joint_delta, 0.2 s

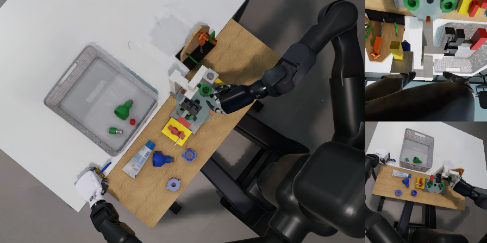R joints -95 -59 79 -41 -45 6 27, 392 -75 296, 65 3 -76, -6 100 -1, 43, tips -30 92 161, -35 152 177, -32 94 110, -52 98 108, -68 101 103. L joints -61 57 -72 41 -2 -13 -11, 566 373 54, -2 -23 -97, 98 -20 2, 45, tips -7 106 161, -6 173 167, 9 105 109, 27 109 111, 48 115 108. Camera 356 140 1351, 6 -8 -99, -81 -59 0

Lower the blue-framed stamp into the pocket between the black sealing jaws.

R528583496496409531547506t500500500i500500500 L536547522395453544513455i500500500l500500500
